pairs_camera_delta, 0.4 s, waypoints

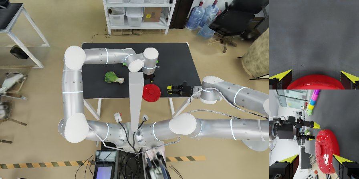R 285 4 1071, -93 -9 35, 27 49 83, 61. L 104 -59 1166, -2 50 86, 91 -34 22, 85. Camera 1023, 1 -49 -87

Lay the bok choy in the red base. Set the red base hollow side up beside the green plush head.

R: position x=-45 y=+71 z=+5 rotation rx=+1.2 ry=+1.6 rz=+20.2 grip=+1 | L: position x=-72 y=-49 z=-29 rotation rx=+1.1 ry=-5.7 rz=-11.0 grip=-10
